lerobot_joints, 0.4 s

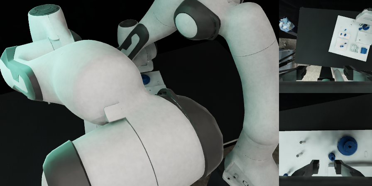R joints 26 35 -8 -116 9 150 72, 566 -76 64, 0 -1 -100, -27 -96 1, 32. L joints 1 -39 -1 -158 0 120 45, 332 249 330, 2 1 -100, 0 -100 -1, 78. Camera -301 328 961, 61 -32 -72, -46 -89 0
{"right_j1.pos": 25.9, "right_j2.pos": 34.6, "right_j3.pos": -8.4, "right_j4.pos": -116.5, "right_j5.pos": 9.0, "right_j6.pos": 150.0, "right_j7.pos": 72.1, "right_grip.pos": 41, "left_j1.pos": 0.6, "left_j2.pos": -39.2, "left_j3.pos": -0.9, "left_j4.pos": -157.9, "left_j5.pos": 0.0, "left_j6.pos": 119.7, "left_j7.pos": 45.0, "left_grip.pos": 100}

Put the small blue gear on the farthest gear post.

{"right_j1.pos": 24.1, "right_j2.pos": 35.6, "right_j3.pos": -7.7, "right_j4.pos": -118.6, "right_j5.pos": 9.5, "right_j6.pos": 153.4, "right_j7.pos": 69.9, "right_grip.pos": 43, "left_j1.pos": 0.6, "left_j2.pos": -39.2, "left_j3.pos": -0.9, "left_j4.pos": -157.9, "left_j5.pos": 0.0, "left_j6.pos": 119.7, "left_j7.pos": 45.0, "left_grip.pos": 100}
